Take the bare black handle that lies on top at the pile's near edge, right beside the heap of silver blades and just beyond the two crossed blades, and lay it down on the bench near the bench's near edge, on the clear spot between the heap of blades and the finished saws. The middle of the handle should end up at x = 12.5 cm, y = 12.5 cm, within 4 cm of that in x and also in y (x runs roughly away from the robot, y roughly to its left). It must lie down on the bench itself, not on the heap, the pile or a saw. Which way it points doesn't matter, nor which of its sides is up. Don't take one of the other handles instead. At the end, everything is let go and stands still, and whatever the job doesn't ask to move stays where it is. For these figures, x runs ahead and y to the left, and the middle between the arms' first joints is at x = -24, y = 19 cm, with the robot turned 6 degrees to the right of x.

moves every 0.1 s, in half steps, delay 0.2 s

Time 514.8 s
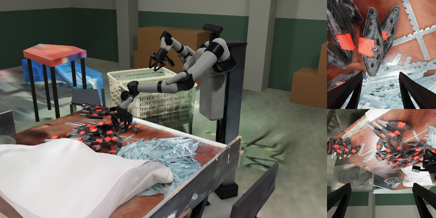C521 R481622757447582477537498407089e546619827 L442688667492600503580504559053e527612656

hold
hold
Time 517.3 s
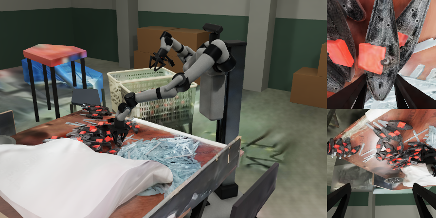C521 R481622757447582477537498407089e546619827 L438703662492600503583505556038e523617665

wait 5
L502484500
L504466503
L529442520502508500490
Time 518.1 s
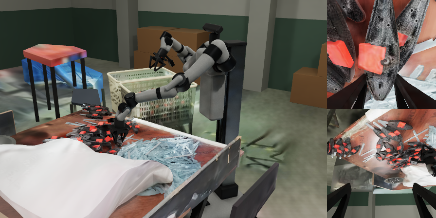C521 R481622757447582477537498407089e546619827 L438703663492600503583505556038e523617664

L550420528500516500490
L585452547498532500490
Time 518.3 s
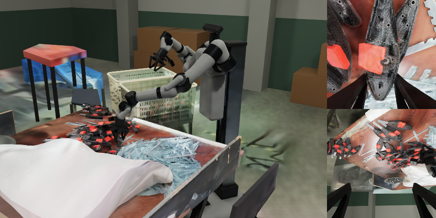C521 R481622757447582477537498407089e546619827 L441696668491600504586506551031e527615657

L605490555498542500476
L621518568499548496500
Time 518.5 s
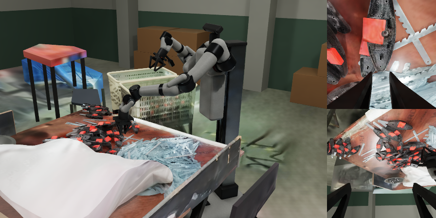C521 R481622757447582477537498407089e546619827 L449690675491599505592507539002e533613649

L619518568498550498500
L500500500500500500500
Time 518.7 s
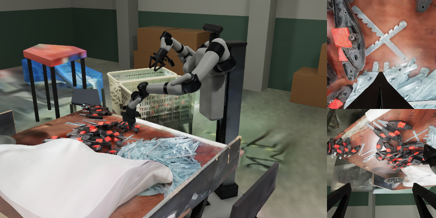C521 R481622757447582477537498407089e546619827 L459692681493600505596506526000e537612645

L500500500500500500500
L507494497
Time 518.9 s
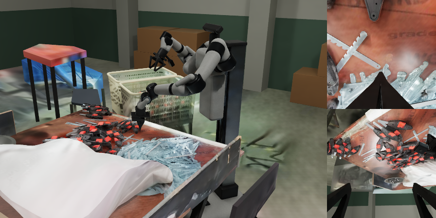C521 R481622757447582477537498407089e546619827 L465695686495600507598503518000e538612643

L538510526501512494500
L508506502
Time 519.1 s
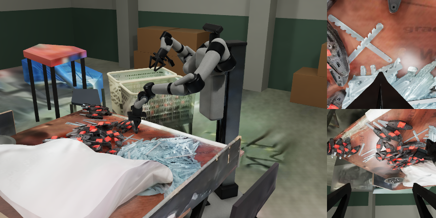C521 R481622757447582477537498407089e546619827 L465694686493600506599506516000e539612643

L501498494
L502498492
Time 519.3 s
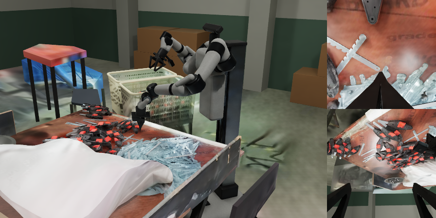C521 R481622757447582477537498407089e546619827 L466694686493600506599506516000e539613643

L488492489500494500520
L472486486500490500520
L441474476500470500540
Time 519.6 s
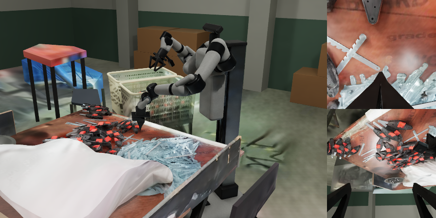C521 R481622757447582477537498407089e546619827 L465694686493600506598506517004e539612643

L419464478502456498534
L407460484502454500522
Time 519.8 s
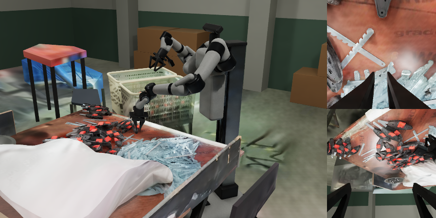C521 R481622757447582477537498407089e546619827 L460692682493600504596506526030e536612645

L415466488502458500506
L432484495500476500500
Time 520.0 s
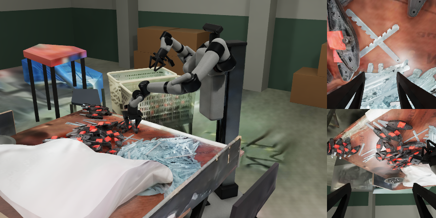C521 R481622757447582477537498407089e546619827 L448687678492600504588505547051e530612652

L446498496500490500500
L469512504
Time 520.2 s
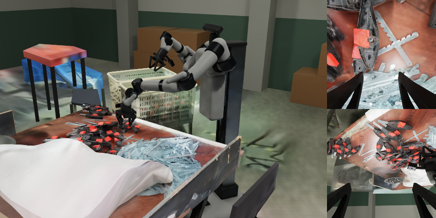C521 R481622757447582477537498407089e546619827 L442686676492600503584505554051e527611657

L484520507
L495522507
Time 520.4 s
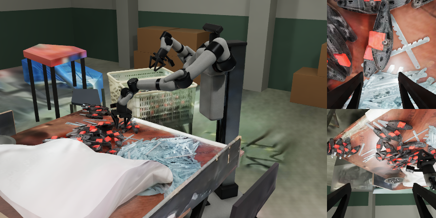C521 R481622757447582477537498407089e546619827 L438687676491600503584506554051e524611662

L498516502
L498506500
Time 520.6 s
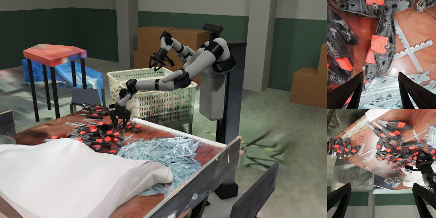C521 R481622757447582477537498407089e546619827 L438689677492600504584504554051e523612663

hold
hold
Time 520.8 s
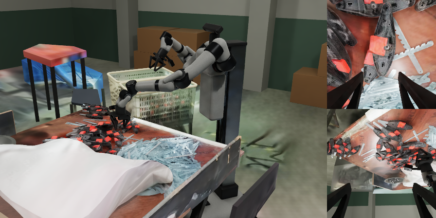C521 R481622757447582477537498407089e546619827 L438689677492600504584504554051e523612663

hold
L502510502498504502500
L504518503497504504500
L506534501497506506500
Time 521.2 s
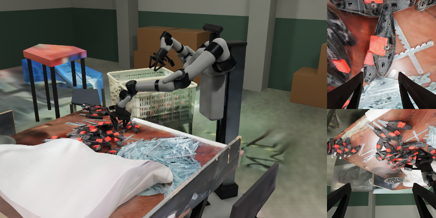C521 R481622757447582477537498407089e546619827 L438690677492600503584505554051e523613663

L506544503497510506500
L507548495497506504500
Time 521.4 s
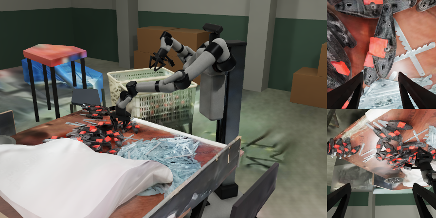C521 R481622757447582477537498407089e546619827 L438693678489599503585508551051e524615663

L503542494
L501534496
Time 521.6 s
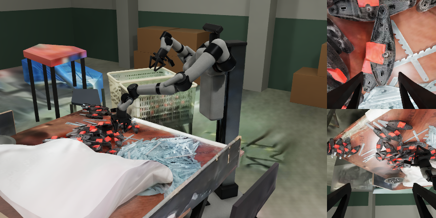C521 R481622757447582477537498407089e546619827 L438696678488599503586509550051e524617663

L498526502
L495514507
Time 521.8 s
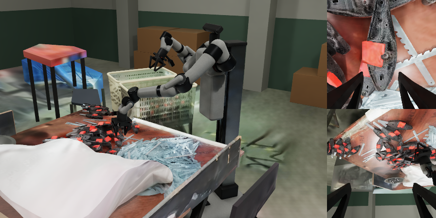C521 R481622757447582477537498407089e546619827 L439701676488599501586509550051e524618664

L497508504
L500506500
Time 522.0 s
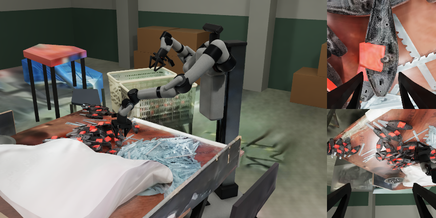C521 R481622757447582477537498407089e546619827 L438702677488599502586509550051e524619665

hold
L500502500498500500460
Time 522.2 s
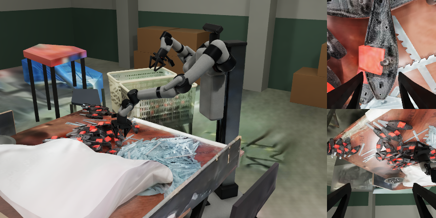C521 R481622757447582477537498407089e546619827 L438703677488599502586509550051e524619665

L498500500498500500460
L500500502500500500462
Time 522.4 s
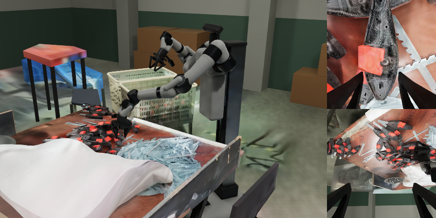C521 R481622757447582477537498407089e546619827 L438703677488599501586509550038e524619666

L500500500500500500463
L500500498500500500463
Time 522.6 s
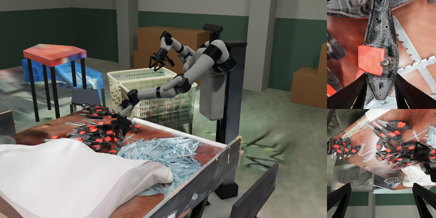C521 R481622757447582477537498407089e546619827 L438703677488599501586510550038e524619666

hold
hold
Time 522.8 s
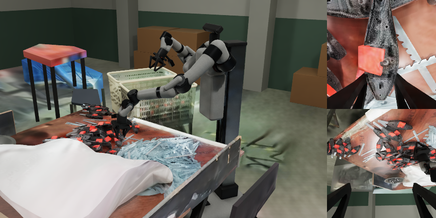C521 R481622757447582477537498407089e546619827 L438703677488599501586510550038e524619666

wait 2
L502486502
L504472503
L526448511500508500490
L548426515500516500490
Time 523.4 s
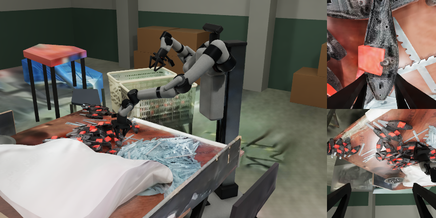C521 R481622757447582477537498407089e546619827 L439699679488599502587510548038e525618663

L585454525498532498490
L611490526496542499490
